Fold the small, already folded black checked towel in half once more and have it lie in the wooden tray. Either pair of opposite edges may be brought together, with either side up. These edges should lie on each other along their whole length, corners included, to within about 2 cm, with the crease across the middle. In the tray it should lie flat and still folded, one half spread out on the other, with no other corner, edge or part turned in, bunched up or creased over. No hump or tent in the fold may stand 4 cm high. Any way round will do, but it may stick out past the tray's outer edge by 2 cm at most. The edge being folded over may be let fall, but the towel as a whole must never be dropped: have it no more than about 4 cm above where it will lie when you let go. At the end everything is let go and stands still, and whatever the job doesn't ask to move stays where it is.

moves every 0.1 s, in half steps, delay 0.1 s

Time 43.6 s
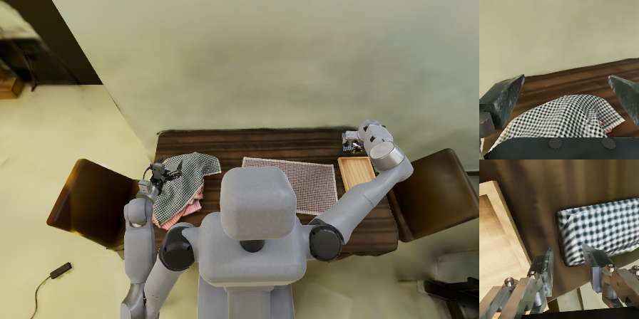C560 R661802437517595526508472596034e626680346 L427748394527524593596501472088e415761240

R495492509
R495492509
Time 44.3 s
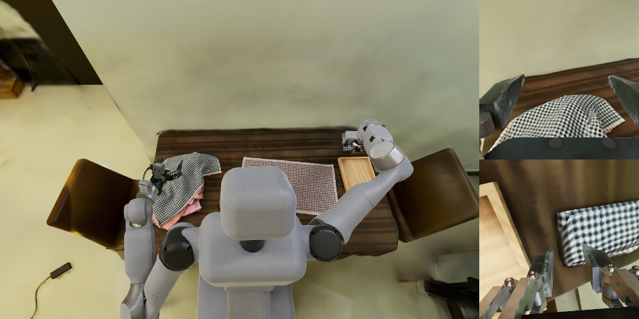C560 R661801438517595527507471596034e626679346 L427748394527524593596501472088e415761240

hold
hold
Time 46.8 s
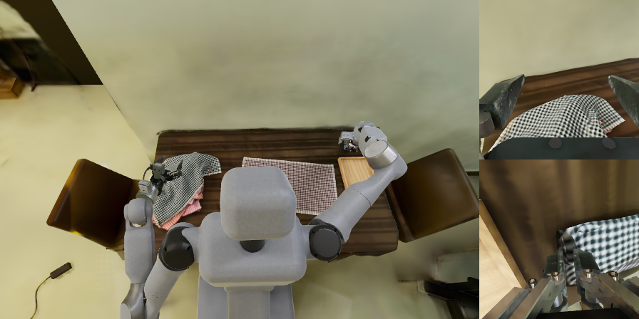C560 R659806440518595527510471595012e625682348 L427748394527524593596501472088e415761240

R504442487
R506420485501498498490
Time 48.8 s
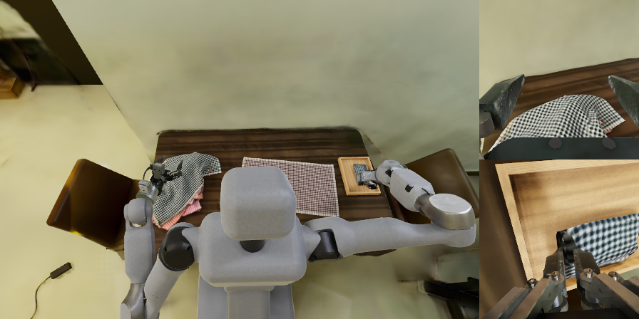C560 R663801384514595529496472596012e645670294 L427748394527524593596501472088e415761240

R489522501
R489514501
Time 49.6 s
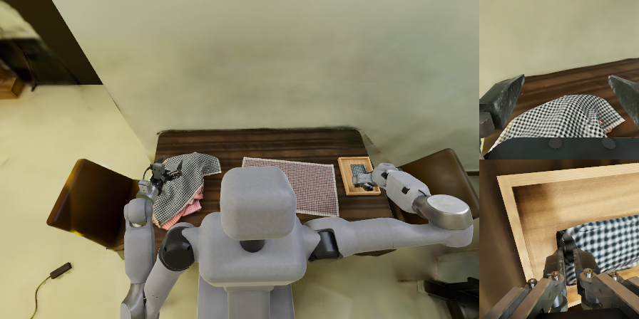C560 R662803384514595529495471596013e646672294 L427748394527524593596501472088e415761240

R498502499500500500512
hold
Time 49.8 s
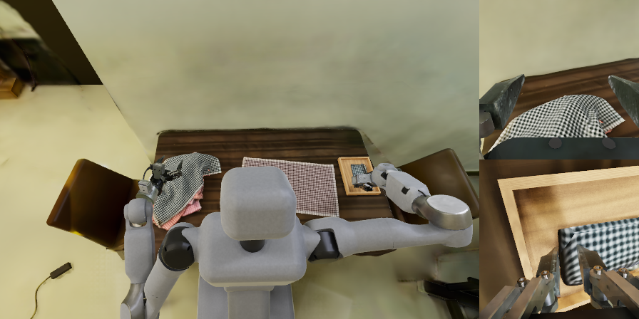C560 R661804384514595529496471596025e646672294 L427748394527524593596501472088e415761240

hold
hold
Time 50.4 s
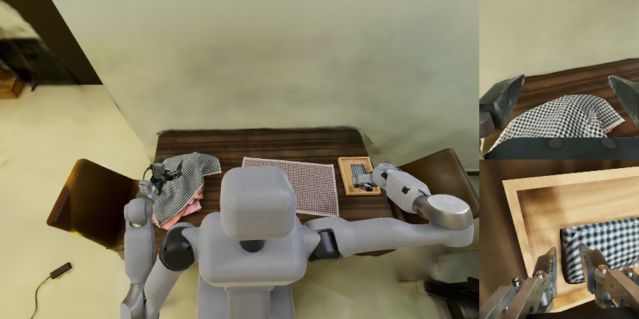C560 R661801383514595529496472596029e644668294 L427748394527524593596501472088e415761240

R490420476502498501516
R494418476501500498526
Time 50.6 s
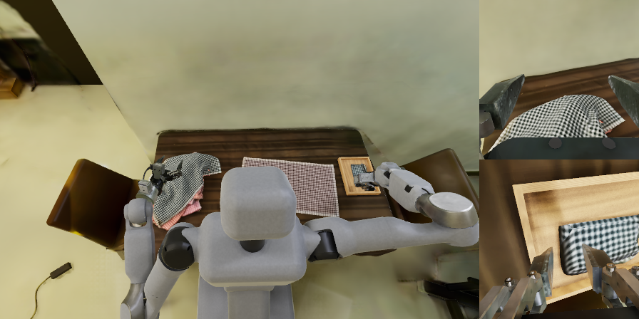C560 R660793380513595529495471596041e641661292 L427748394527524593596501472088e415761240

R492424477501500498519
R494446484500500500522
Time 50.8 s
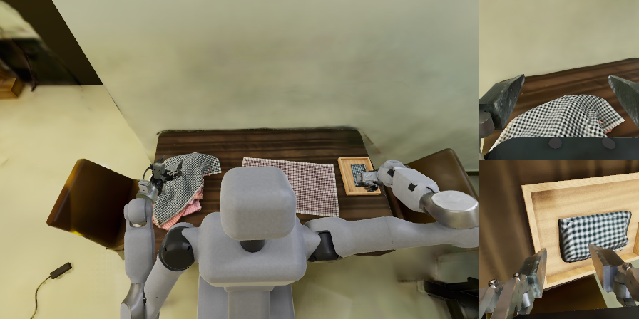C560 R659786378513595530495471595057e638654290 L427748394527524593596501472088e415761240

R497464489500500500513
R498484493500500500508
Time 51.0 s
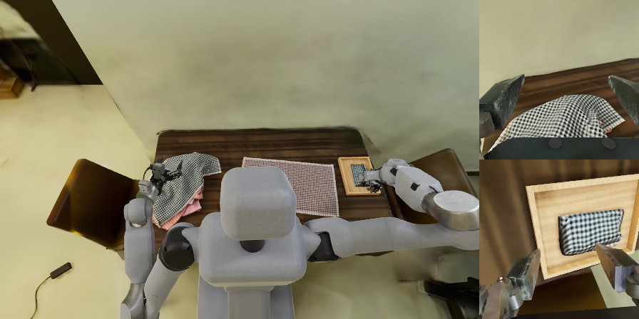C560 R658782377513595530495471596068e636651288 L427748394527524593596501472088e415761240

R499494498
hold
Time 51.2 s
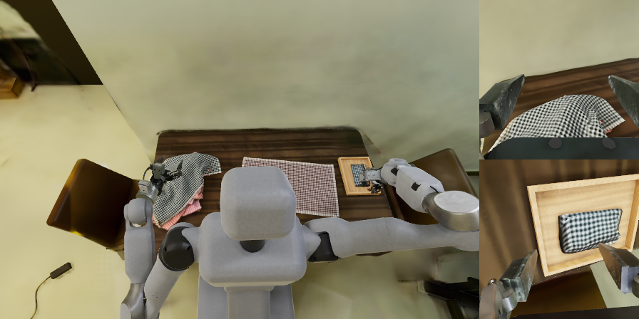C560 R658781377514595530495471595069e635650288 L427748394527524593596501472088e415761240

hold
hold
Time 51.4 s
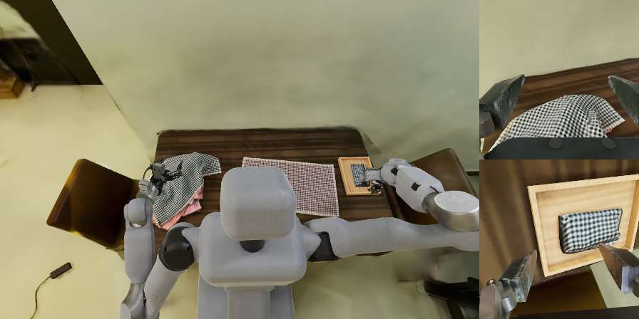C560 R658781377514595530495471595070e635650288 L427748394527524593596501472088e415761240

hold
hold
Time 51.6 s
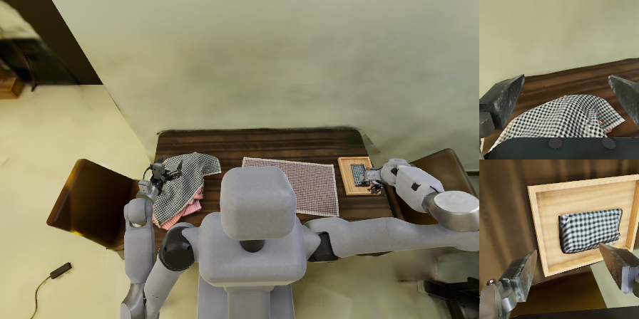C560 R658781377513595530495471596070e635650288 L427748394527524593596501472088e415761240

hold
hold
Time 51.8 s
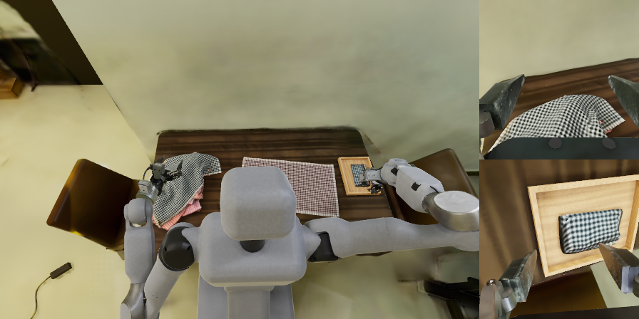C560 R658781377513595530495471596070e635650288 L427748394527524593596501472088e415761240

hold
hold
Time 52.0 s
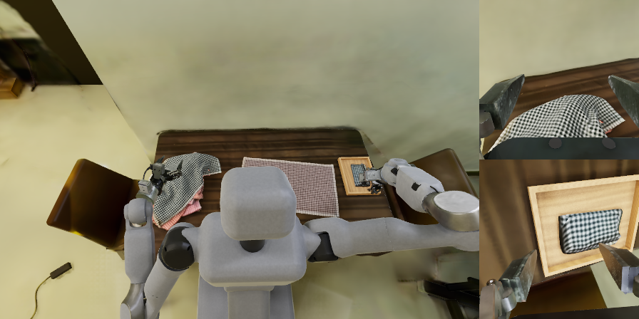C560 R658781377513595530495471596070e635650288 L427748394527524593596501472088e415761240

hold
hold
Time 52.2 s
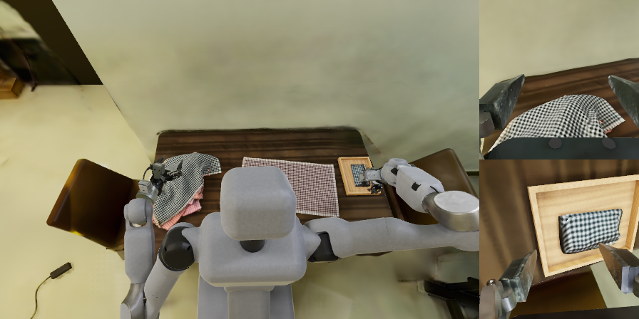C560 R658781377513595530495471596070e635650288 L427748394527524593596501472088e415761240

hold
hold
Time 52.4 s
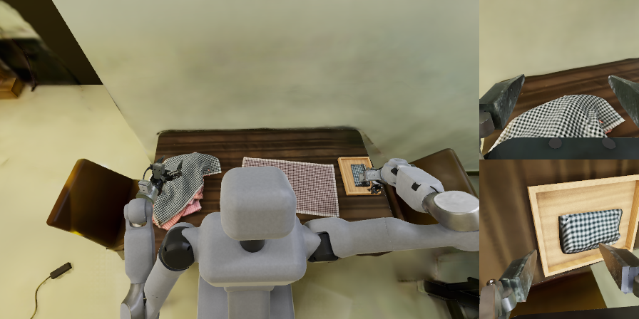C560 R658781377513595530495471596070e635650288 L427748394527524593596501472088e415761240

done
